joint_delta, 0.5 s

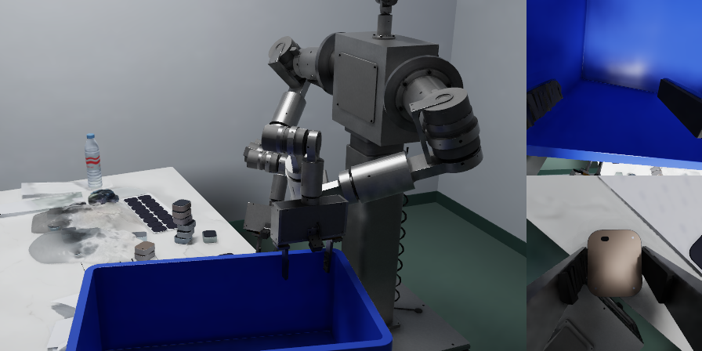R joints 133 -104 -131 -63 9 83 13, 363 109 27, 32 34 -89, 72 -69 0, 46. L joints 24 98 -116 -101 68 143 -40, 420 535 228, 3 -1 -100, 100 2 3, 96. Camera 939 1677 911, -32 -88 -34, -94 34 0

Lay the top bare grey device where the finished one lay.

R504505486507509491508518
